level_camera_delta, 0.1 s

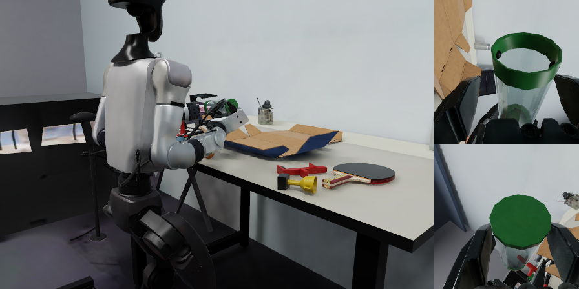R 34 151 1153, 27 -47 84, 55 79 26, 47. L -5 162 1212, 94 -11 32, -14 -99 7, 69. Camera 317, 0 23 97, 100 0 0

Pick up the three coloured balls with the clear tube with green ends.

R502501499500500500456 L497500502499498500501
